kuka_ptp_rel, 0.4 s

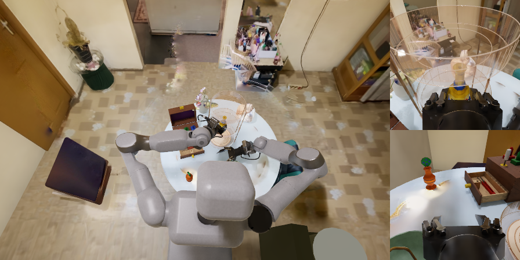R joints -141 -40 66 89 64 27 -45, 398 -95 55, -13 82 -55, 99 15 -1, 73. L joints -27 -60 55 -113 -119 29 -55, 542 -102 267, 65 -46 -61, -58 -81 0, 43. Camera -93 43 1331, 48 2 -88, 5 -100 0

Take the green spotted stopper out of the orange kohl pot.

R: GRIP(74.4)
L: PTP_REL {A1 -0.25, A2 0.12, A3 -0.07, A4 -0.09, A5 0.49, A6 -0.32, A7 0.60}
L: GRIP(59.1)
